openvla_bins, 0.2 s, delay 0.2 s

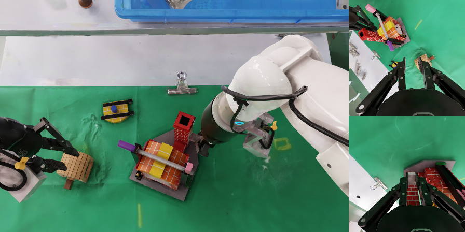R 61 52 844, -15 25 96, -38 88 -29, 18. L -203 81 705, 44 28 85, -67 74 10, 31. Camera 891, 0 -33 -94

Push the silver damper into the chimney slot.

125 128 128 131 128 129 39 128 128 128 128 128 128 83
